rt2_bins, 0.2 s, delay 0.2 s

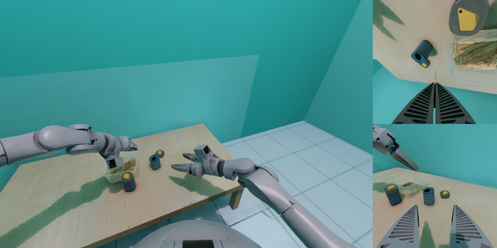R 567 69 120, 55 72 -42, 79 -61 0, 83. L 623 299 156, 68 -18 -71, -6 95 -30, 0. Base. Camera 35 27 685, 84 1 -54, 0 -100 -1

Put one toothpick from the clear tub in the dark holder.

0 128 128 128 128 128 128 79 126 112 126 143 124 112 255 128 128 128
